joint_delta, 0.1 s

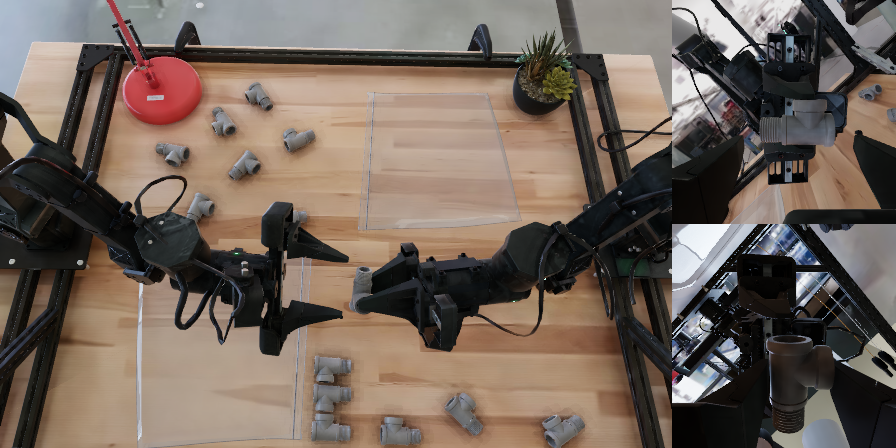R joints 23 107 32 78 15 -136, -134 -25 170, -14 99 4, -69 -12 71, 35. L joints -21 109 34 78 -14 45, -124 11 170, -12 -99 5, -72 5 -69, 69. Camera -289 18 749, 39 -1 -92, 1 -100 1

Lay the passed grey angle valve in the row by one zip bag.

R500500500500500500465 L511524556464515498501
